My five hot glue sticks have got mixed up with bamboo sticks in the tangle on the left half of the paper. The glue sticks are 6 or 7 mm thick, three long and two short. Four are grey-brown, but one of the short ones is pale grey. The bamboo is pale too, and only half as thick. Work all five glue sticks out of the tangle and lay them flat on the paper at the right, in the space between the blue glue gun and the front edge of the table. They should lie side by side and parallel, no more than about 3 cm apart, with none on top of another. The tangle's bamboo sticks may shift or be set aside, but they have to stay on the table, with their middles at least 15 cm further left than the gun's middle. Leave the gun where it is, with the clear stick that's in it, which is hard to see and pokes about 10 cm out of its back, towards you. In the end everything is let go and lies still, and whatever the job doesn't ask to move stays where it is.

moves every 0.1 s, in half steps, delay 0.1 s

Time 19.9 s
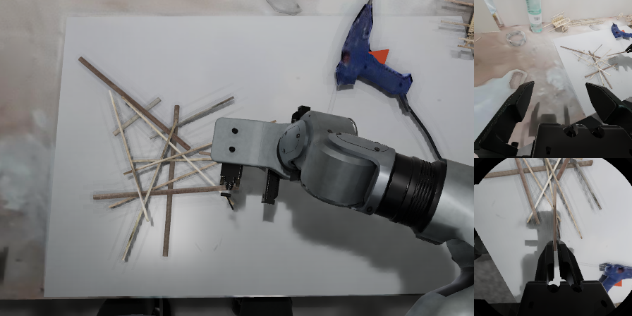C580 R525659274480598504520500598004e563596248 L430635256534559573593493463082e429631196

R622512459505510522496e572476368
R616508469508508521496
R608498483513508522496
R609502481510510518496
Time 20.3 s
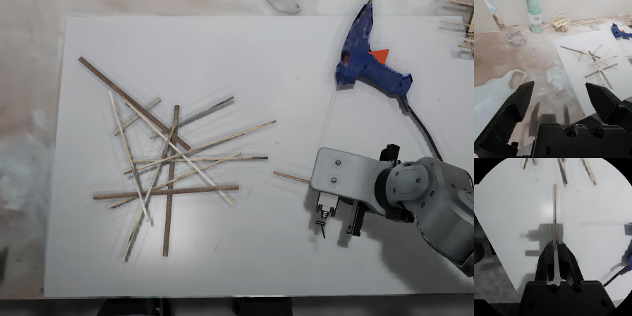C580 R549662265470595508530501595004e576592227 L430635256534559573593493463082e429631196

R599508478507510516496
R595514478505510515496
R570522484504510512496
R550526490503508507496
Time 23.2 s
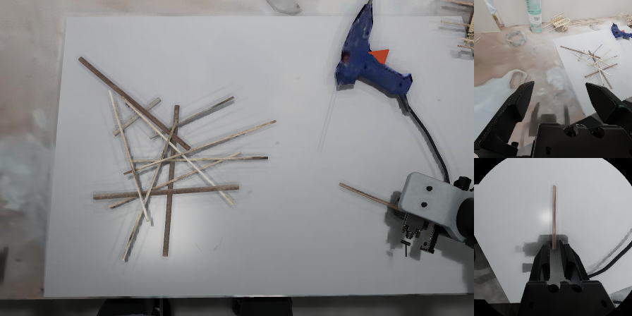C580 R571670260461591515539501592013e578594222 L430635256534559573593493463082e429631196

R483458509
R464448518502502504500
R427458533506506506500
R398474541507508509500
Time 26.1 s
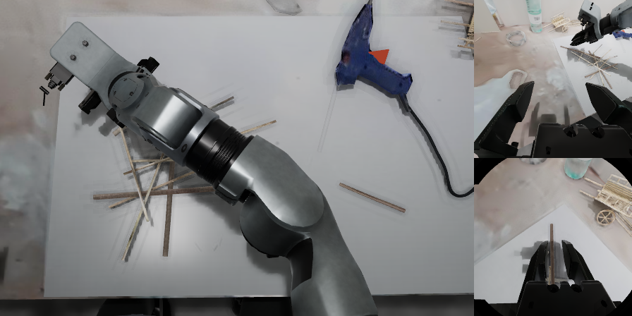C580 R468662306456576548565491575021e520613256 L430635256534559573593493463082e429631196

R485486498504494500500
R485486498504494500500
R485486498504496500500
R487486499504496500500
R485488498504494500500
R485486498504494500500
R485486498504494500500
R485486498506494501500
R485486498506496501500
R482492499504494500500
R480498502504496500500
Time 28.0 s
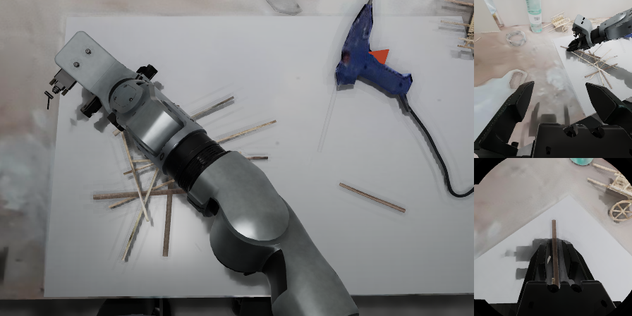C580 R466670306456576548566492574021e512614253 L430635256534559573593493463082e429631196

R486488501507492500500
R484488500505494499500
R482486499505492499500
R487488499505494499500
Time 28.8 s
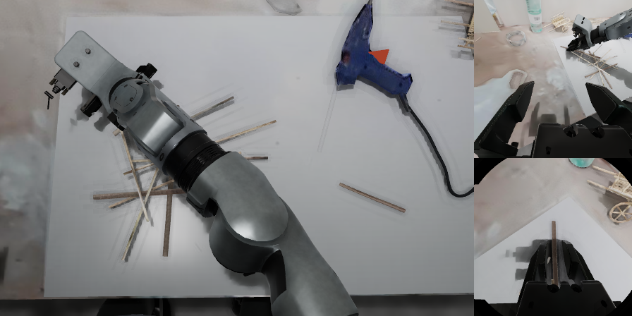C580 R466670307455575548566492575021e512614253 L430635256534559573593493463082e429631196

R485488498505494499500
R485488498505494499500
R485488498505494499500
R488490497503494499500
R488490497503494499500
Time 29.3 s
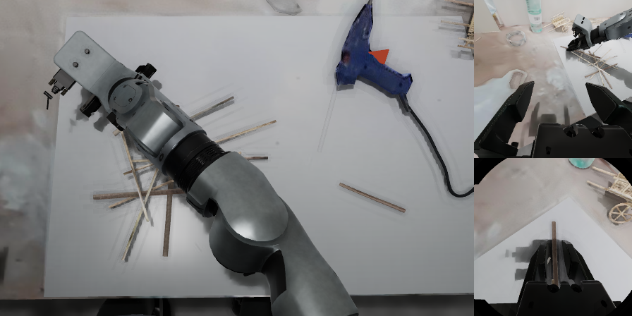C580 R466670307455575548566491575021e512614253 L430635256534559573593493463082e429631196

R488490497503494499500
R487490499505494499500
R487490499505494499500
R484492500505494499500
R482494499504494500500
R482494503505494499500
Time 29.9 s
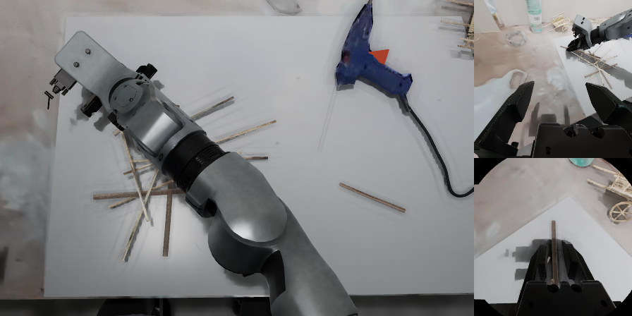C580 R466670306455575548566492575021e511614252 L430635256534559573593493463082e429631196

R487492502505494499500e474490489
R490492501505494499500
R492492502505496499500
R491492499505494499500
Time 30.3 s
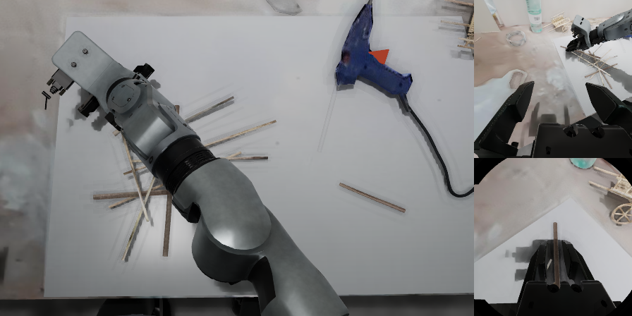C580 R465671307454575548566492575021e508613251 L430635256534559573593493463082e429631196

R489492498504494498500
R488492497504494498500e490494497
R488492497505494496500
R486492496504494498500
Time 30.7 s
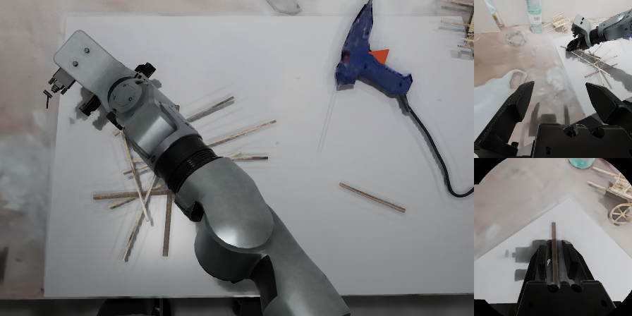C580 R466671307455575549566491575021e508613251 L430635256534559573593493463082e429631196

R486492496504494498500
R486492496503494499500
R488492497503494499500
R488492497503494499500
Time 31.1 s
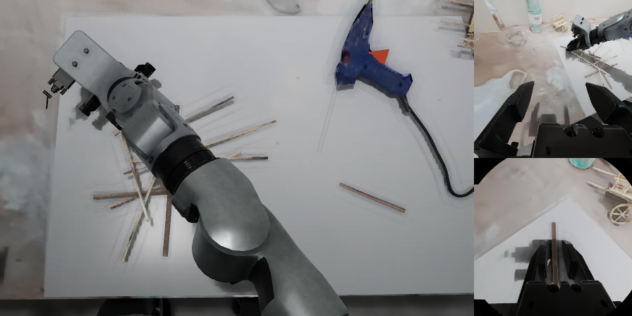C580 R466671307455575549566491575021e508613251 L430635256534559573593493463082e429631196

R488492497504494498500
R486492496504494498500
R486492496504494498500
R486492496504494498500
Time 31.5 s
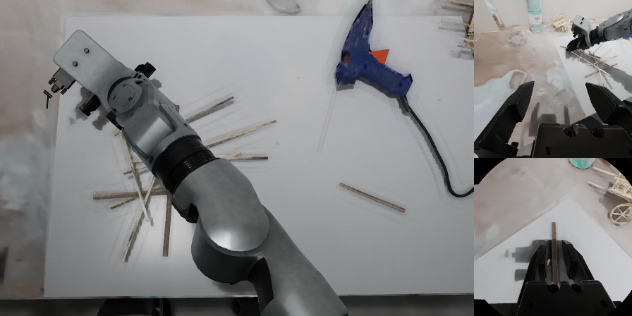C580 R466671307455575549566491575021e507613251 L430635256534559573593493463082e429631196

R479490497507492497479
R472486492509488496479
R475486495508490498490
R482486499508490498494
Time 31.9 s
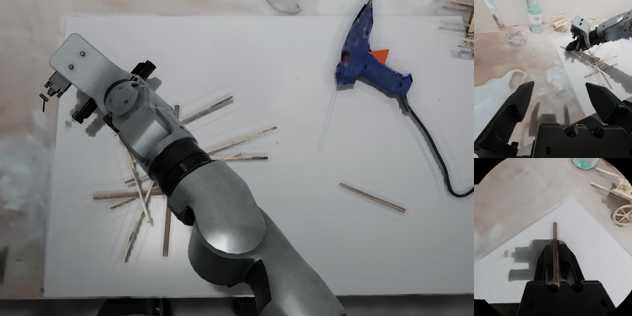C580 R464671306454575548565491575006e507613250 L430635256534559573593493463082e429631196

R486486501508492498495
R486486501507492497495
R486486501507492497495
R487488499507494497495
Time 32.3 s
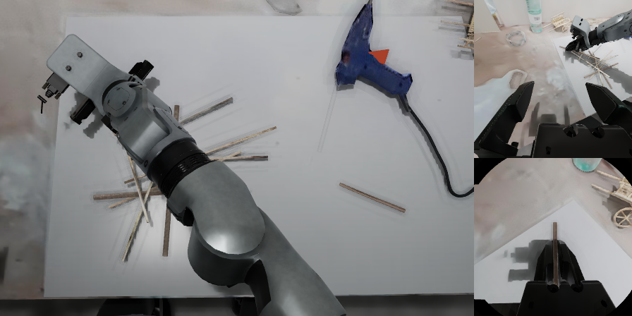C580 R464670306454575548564490576006e507613250 L430635256534559573593493463082e429631196

R487490499505494499494
R487490499505494499494
R488488500505494499494
R488488500505494499494
R487490499505494499494
R485490498505494499494
R487490499505494499494
R485490498505492499494
R488482504507496500494
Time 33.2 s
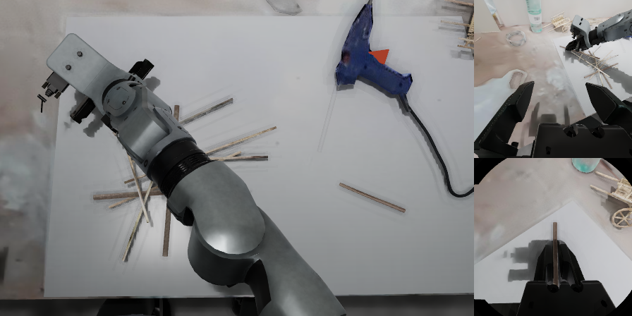C580 R464670306454574549564490576006e507613250 L430635256534559573593493463082e429631196

R490474513510498503494
R495458527517506510494
R498446534522514518494
R493434535528514524494
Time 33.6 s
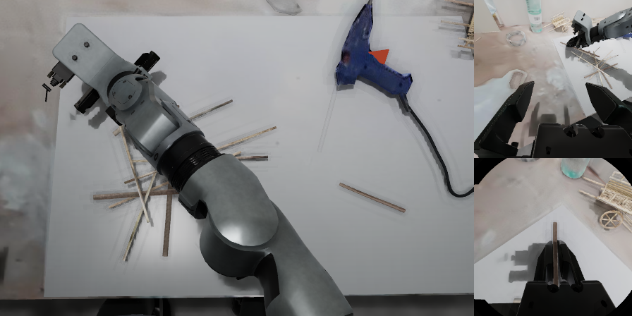C580 R467668311456570555569487571006e511614252 L430635256534559573593493463082e429631196

R476422532530512527494
R480418544532512528494
R482418550532510528494
R483422548524504519494
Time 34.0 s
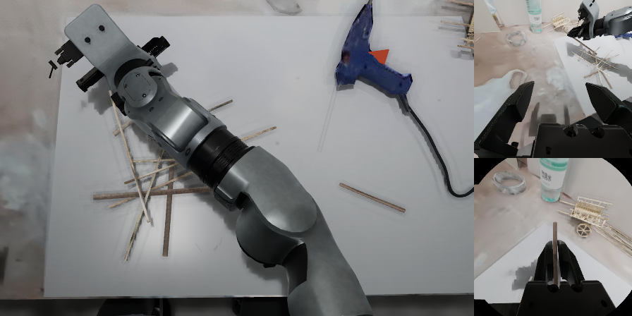C580 R468658318454555569578488561006e519616255 L430635256534559573593493463082e429631196

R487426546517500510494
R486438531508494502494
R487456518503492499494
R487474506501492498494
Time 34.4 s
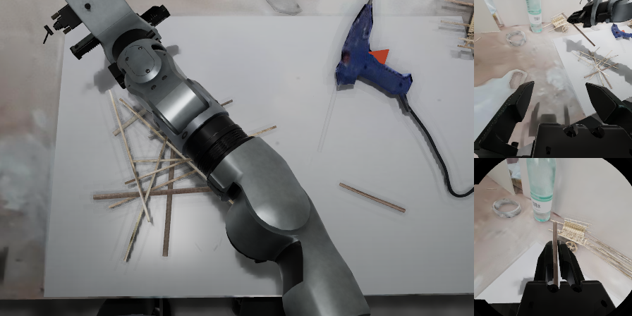C580 R468649326453547574580489558006e516612256 L430635256534559573593493463082e429631196

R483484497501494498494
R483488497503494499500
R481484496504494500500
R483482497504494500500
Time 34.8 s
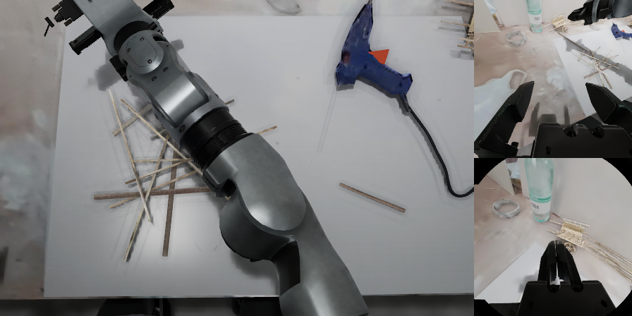C580 R469648326452549573580489559000e515610256 L430635256534559573593493463082e429631196

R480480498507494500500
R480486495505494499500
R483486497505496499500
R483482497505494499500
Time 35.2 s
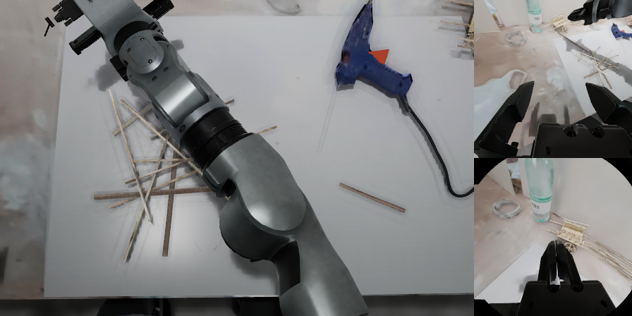C580 R469648326452549573580490559000e515610256 L430635256534559573593493463082e429631196

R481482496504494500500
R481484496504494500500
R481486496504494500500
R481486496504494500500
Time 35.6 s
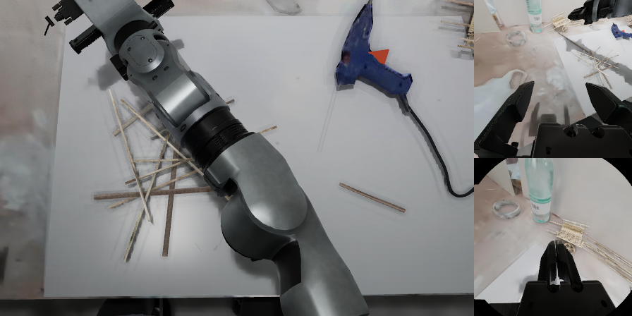C580 R469648327452548573580489559000e515610256 L430635256534559573593493463082e429631196

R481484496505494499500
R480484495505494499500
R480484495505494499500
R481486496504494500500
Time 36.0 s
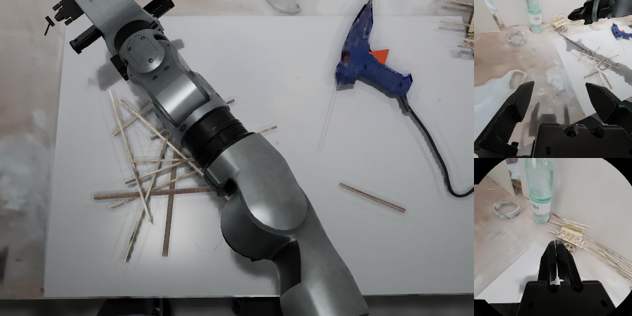C580 R469648327452548573580489559000e515610256 L430635256534559573593493463082e429631196

R481486496504494500500
R490494485498496496514
R498502473491500495506
R515526444472504488511
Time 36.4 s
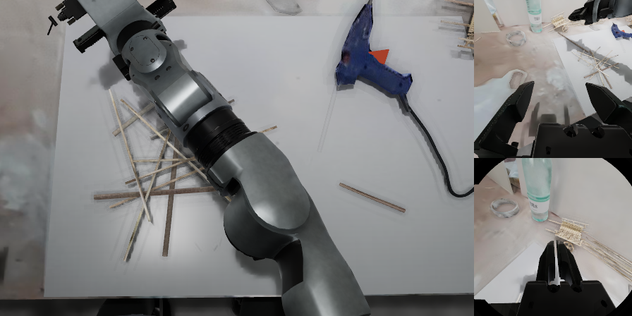C580 R471649326454550573581489558005e517611256 L430635256534559573593493463082e429631196

R523540423460506485506
R529548417455506485515
R525546419457506486511
R512532444471504490506
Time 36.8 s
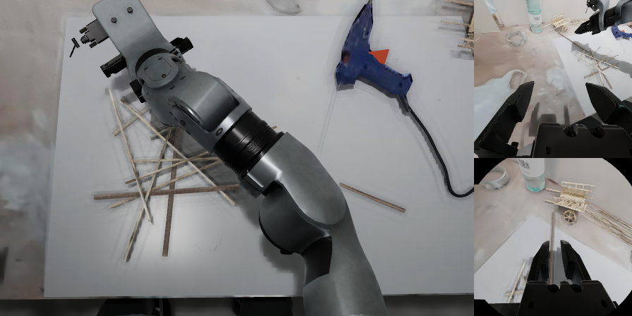C580 R479659315465570562584495554019e525615257 L430635256534559573593493463082e429631196

R500516465484500495500
R489500487
R485492493
R484488500
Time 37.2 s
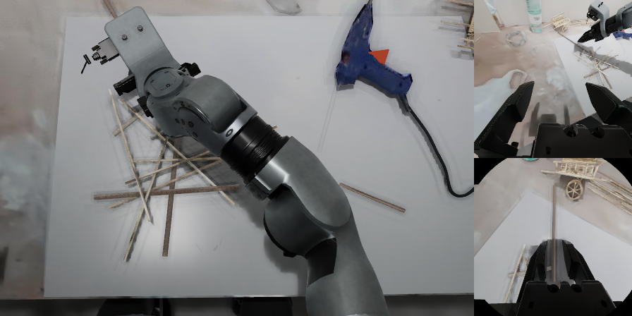C580 R482664309470578554586498551022e526616256 L430635256534559573593493463082e429631196

R482486499503496502500
R484486500503496502500
R482486499503494502500
R482486499503494502500
R482486499503494502500
R484486500504496500500
R484486500504496500500
R484486500503496502500
R482486499503494502500
R482486499503494502500
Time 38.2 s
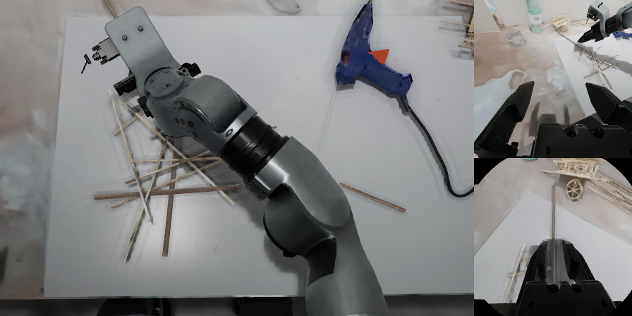C580 R482664309470579554586498551022e526616256 L430635256534559573593493463082e429631196

R484486500503494502500
R484486500503496502500
R483490501
R480496502
R479506504
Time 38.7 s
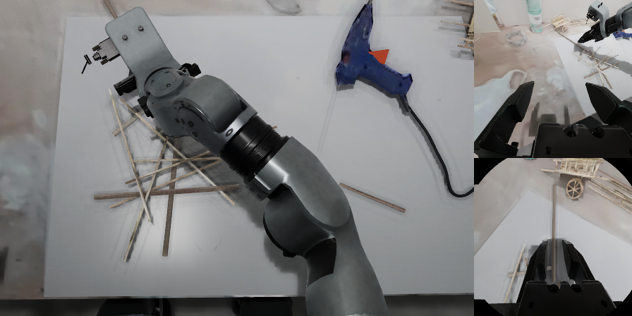C580 R482664309470579553586499551022e526616256 L430635256534559573593493463082e429631196

R480514507506496501500
R483518506507496500500
R485520505507496500500
R486512503505496499500
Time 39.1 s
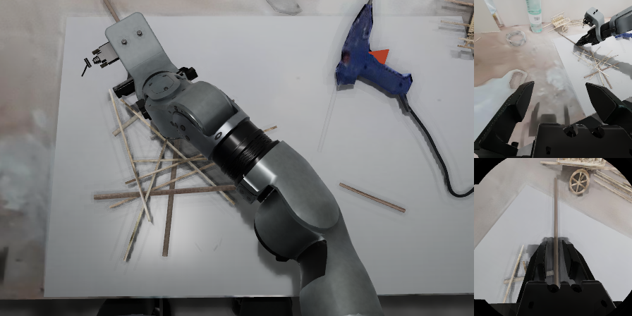C580 R481669309470579553586499551022e524617256 L430635256534559573593493463082e429631196

R485502505504496500500
R485494502504496500500
R486494501505494499500
R487492499505494499478
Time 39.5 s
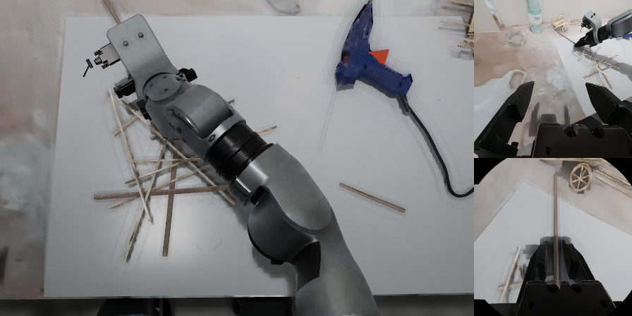C580 R481671310469578554587499550022e522618255 L430635256534559573593493463082e429631196

R487492499504494500478
R486492496503494499489
R484494495503494499495
R484494495503494499495
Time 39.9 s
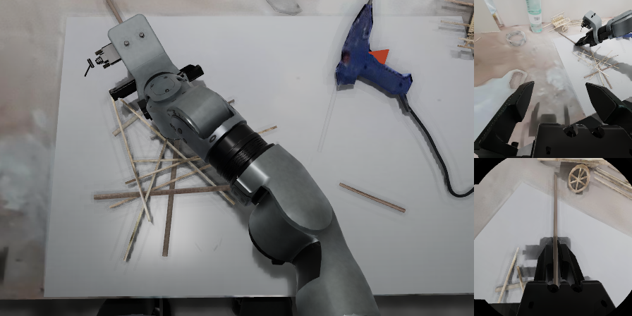C580 R481671310470578555587498550006e523618255 L430635256534559573593493463082e429631196

R484492495503494499495
R486482492503494499495
R487472490502494501495
R492450486502494501495
R491432483503494502495
R491434480502492504495
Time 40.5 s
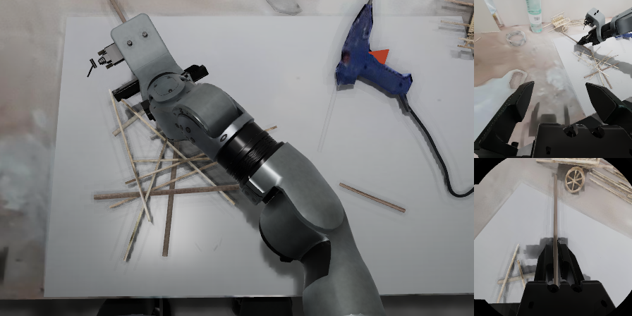C580 R483667309471578555587497549005e526618256 L430635256534559573593493463082e429631196

R485444479502492504495
R482462487502494504495
R482474491502494504495
R483482497503496502495
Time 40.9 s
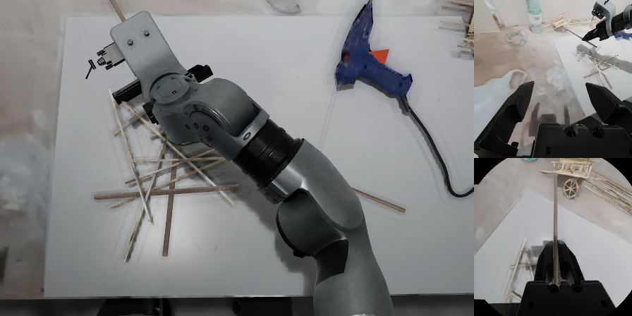C580 R484661307470579554586498551006e530618256 L430635256534559573593493463082e429631196

R484484500503496502495
R482486499503496502495
R484486500503496502495
R482484499505494503495
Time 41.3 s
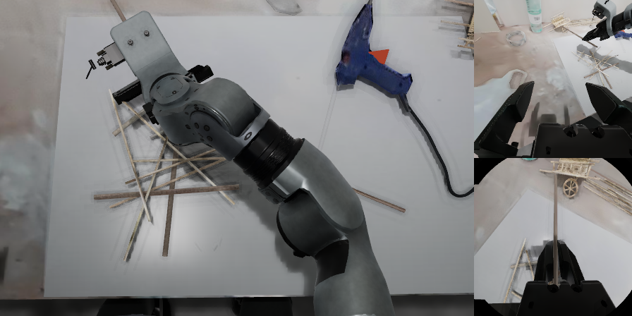C580 R484661307471579554586497550006e530618256 L430635256534559573593493463082e429631196

R482484499505494503495
R482484499505494503495
R483484501503496502495
R484486500
R487488502
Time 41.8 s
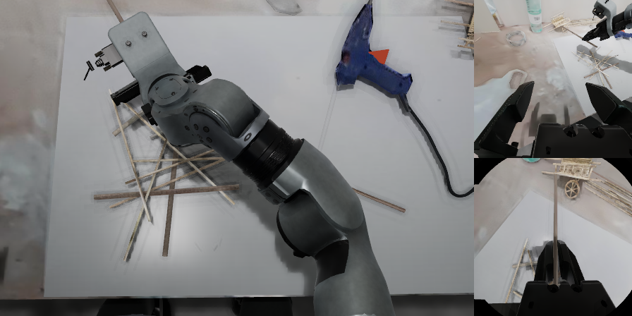C580 R483661306470578554586498551006e530618256 L430635256534559573593493463082e429631196

R490488501
R490490501
R488488500
R490488501
R490488501
R488488500
R488488500
R488488500
R488488500
R503488490503492502495
R523488481502490501495
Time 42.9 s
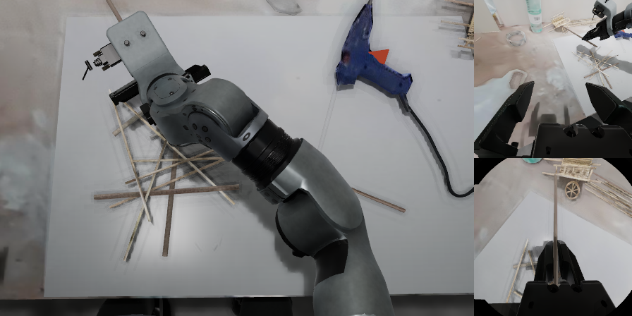C580 R483660306470578554586498552006e532618256 L430635256534559573593493463082e429631196

R561488460502484501495
R586488442499476502495
R604488427501470503495
R604488420501464503495
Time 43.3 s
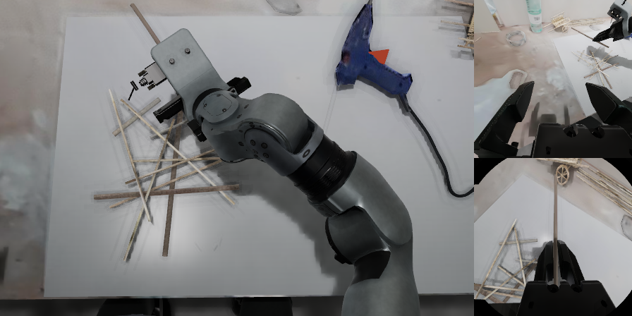C580 R498660300467579552582497558006e546619251 L430635256534559573593493463082e429631196

R610496414502462504495
R612500418502462504495e617460395
R615498422504462505495e599446382
R616490427507462504495
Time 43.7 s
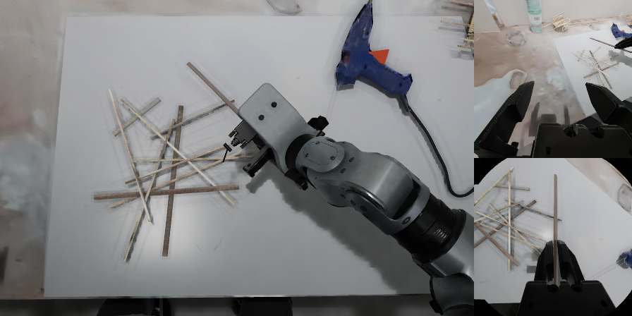C580 R521663284458581541569500572005e569614236 L430635256534559573593493463082e429631196

R621484435510462503495
R615482436511462504495
R608484444511464504495
R607488450511466504495
